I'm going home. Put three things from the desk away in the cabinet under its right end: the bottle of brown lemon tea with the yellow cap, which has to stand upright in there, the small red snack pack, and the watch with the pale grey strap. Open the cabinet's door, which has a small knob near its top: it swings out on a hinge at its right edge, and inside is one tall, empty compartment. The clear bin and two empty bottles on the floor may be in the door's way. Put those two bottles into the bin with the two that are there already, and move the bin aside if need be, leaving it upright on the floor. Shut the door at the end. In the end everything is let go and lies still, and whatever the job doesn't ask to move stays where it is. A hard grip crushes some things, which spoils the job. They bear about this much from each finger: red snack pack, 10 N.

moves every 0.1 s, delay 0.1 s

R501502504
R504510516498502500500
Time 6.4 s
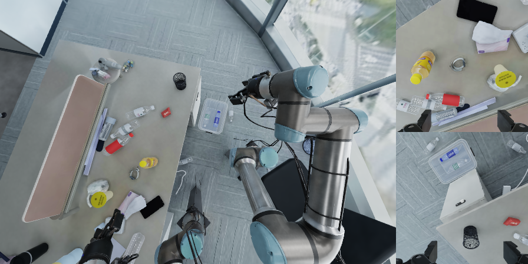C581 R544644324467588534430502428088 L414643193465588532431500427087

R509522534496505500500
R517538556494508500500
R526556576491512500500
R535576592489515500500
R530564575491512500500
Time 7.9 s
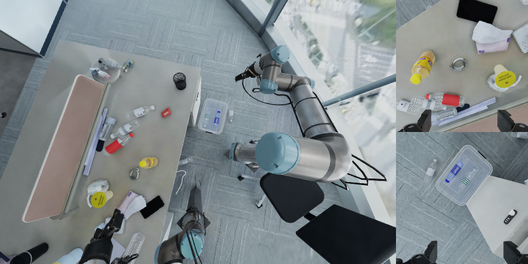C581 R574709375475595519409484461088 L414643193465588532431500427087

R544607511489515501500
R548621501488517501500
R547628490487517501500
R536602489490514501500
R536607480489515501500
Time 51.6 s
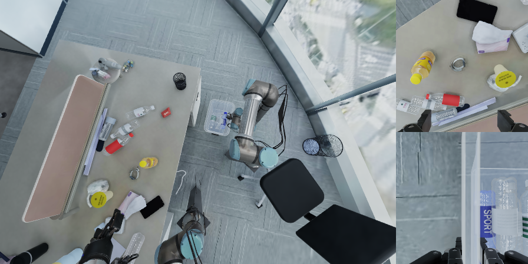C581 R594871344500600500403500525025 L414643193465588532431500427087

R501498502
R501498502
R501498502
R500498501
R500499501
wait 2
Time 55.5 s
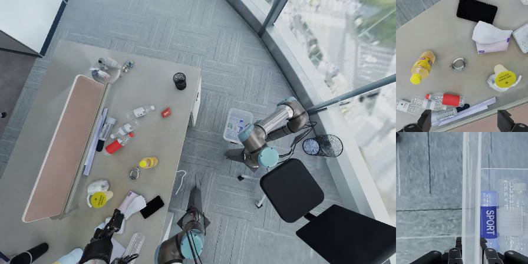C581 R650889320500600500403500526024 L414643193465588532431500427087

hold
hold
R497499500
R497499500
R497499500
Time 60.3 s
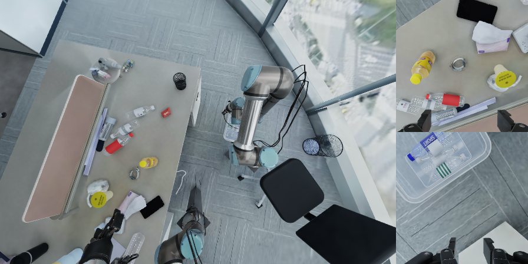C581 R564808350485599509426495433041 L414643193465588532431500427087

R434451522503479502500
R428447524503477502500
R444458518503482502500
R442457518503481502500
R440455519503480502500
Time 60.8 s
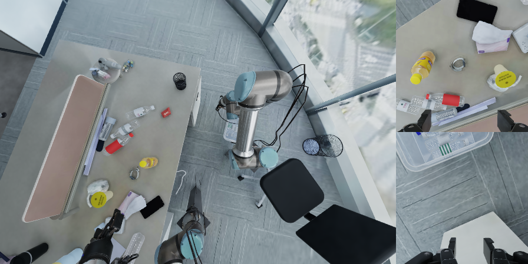C581 R545794357481598508441496419041 L414643193465588532431500427087

R434451521503478502500
R429447523503477502500
R444458518503482501500
R443457518503482501500
R448460517503483501500
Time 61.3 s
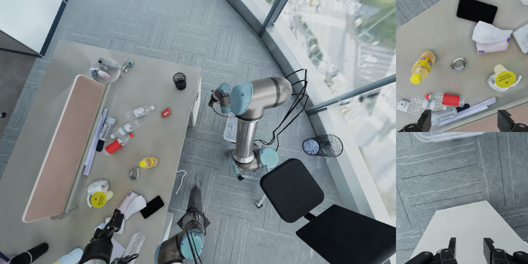C581 R527781363478597507459497409041 L414643193465588532431500427087

R447460517503483502500
R454465515502485501500
R460470513502487501500
R472479509501491501500
R482487505501494501500
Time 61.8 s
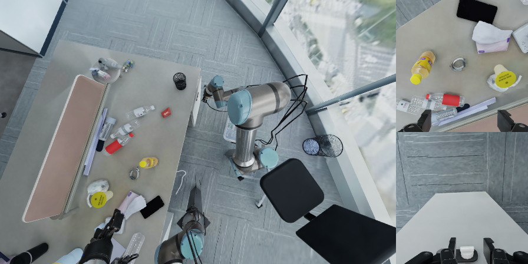C581 R513770368475597506475500403041 L414643193465588532431500427087

R490493503
R495497501
R498499501
hold
hold
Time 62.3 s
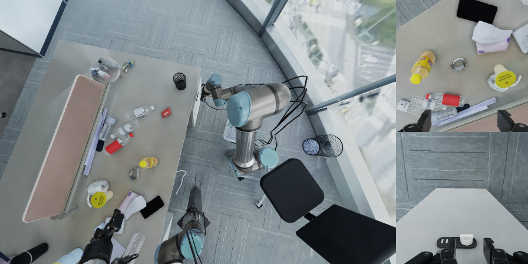C581 R509767369474596506479500402041 L414643193465588532431500427087

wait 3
R495517502
R486550505
R481567505
R484560504
R489544502
R494526501
R497514500
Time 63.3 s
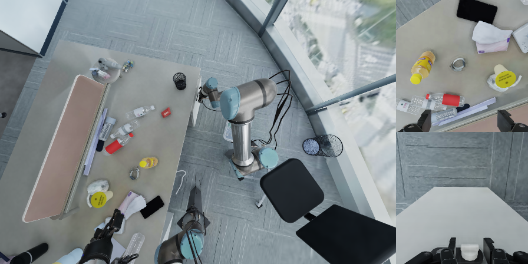C581 R505782371474596506479500402041 L414643193465588532431500427087

R499506500
hold
R501497500
R502495500
R502495500
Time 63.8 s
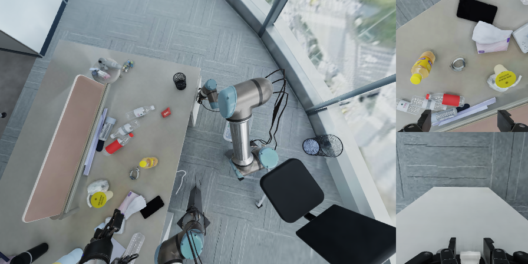C581 R504786371474596506479500402041 L414643193465588532431500427087

R502495500
R501496500
R501498501
R500499500
hold
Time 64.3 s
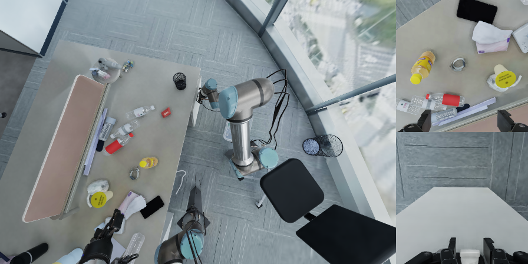C581 R504784371474597506479500402041 L414643193465588532431500427087

hold
hold
R499501500500501500460
R499501500500501500460
R500501500500501500460
hold
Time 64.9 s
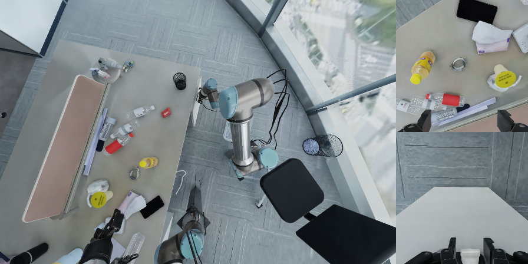C581 R504784371474596506478500402041 L414643193465588532431500427087

R500501500500500499474
R500501500500500499474
R500501500500500499474
hold
R500500500
hold
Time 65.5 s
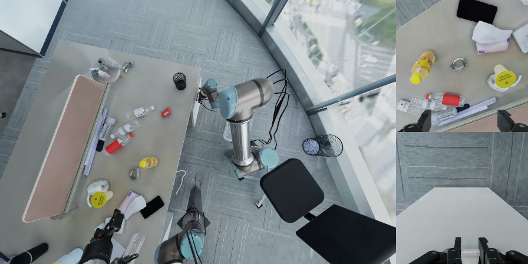C581 R504784371475597506478500402027 L414643193465588532431500427087

R502496498
R504492496
R504491495
R503491496
R501491498
R501491498
R500492503
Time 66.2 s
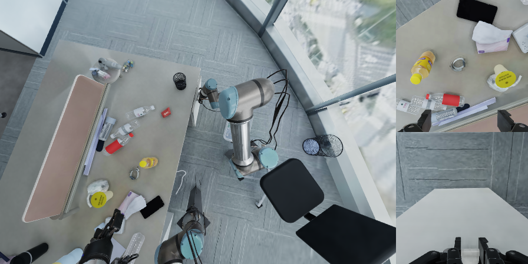C581 R505784371476597506477500403027 L414643193465588532431500427087

R499492504
R499492505
R498492506
R498492506
R498492506
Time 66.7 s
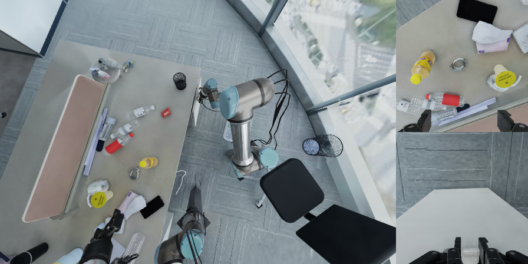C581 R506784371476597505478500403027 L414643193465588532431500427087

R498492506
R498493505
R498493505
R498493506
R499493505502499501490
R501493505502498501490
R506493505502495501490
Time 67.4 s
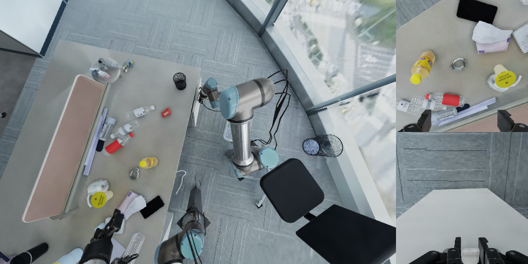C581 R506784371476597504478499402027 L414643193465588532431500427087

R510493505502493501490
R509493505502493501490
R510494505501492501490
R510494505501492501490
R510494506501493501490
